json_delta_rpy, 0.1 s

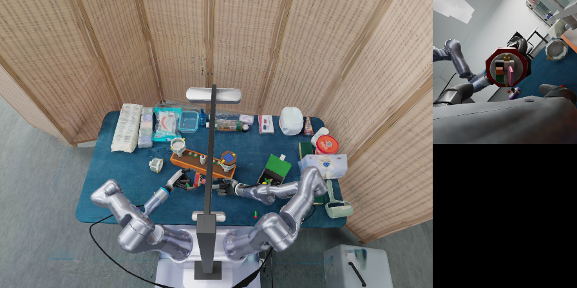R 306 -2 134, 8 98 16, 64 7 -76, 87, tips -17 78 138, -22 154 133, -28 82 85, -45 82 78, -63 85 72. L 318 73 149, -6 -100 8, 99 -7 -11, 73, tips -2 79 136, 12 145 149, 16 84 79, 34 89 74, 51 88 66. Camera -188 -7 1331, 52 -1 -85, 2 -100 3

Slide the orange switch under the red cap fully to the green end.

{"right": {"grip": 0.90}, "left": {"position": {"x": -1.9, "y": -1.0, "z": -2.2}, "rotation": {"roll": -0.6, "pitch": 0.2, "yaw": -0.4}, "grip": 0.26}}
